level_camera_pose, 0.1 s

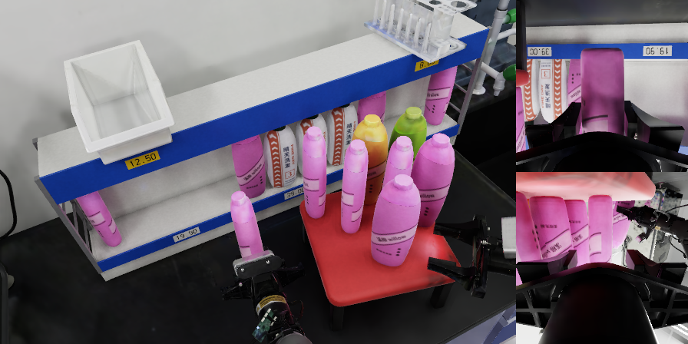R 262 675 443, -94 3 34, -34 0 -94, 66. L -81 734 479, -27 25 93, -96 1 -28, 45. Camera 905, -7 71 70, 100 10 0
R566669361406503534466500406066 L480683370473525593404501472045

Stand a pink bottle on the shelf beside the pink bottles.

R566669361406503534466500406067 L470682371465527590407501463034
